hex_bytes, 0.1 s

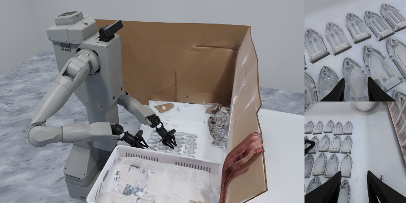R -39 1181 1215, 84 50 -18, -26 9 -96, 37. L 146 1278 1337, 63 64 -44, -63 9 -77, 31. Camera 1306, 0 56 83, 100 0 0

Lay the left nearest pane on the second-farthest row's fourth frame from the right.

80080080080080080096381A8017F47F78007FFA63
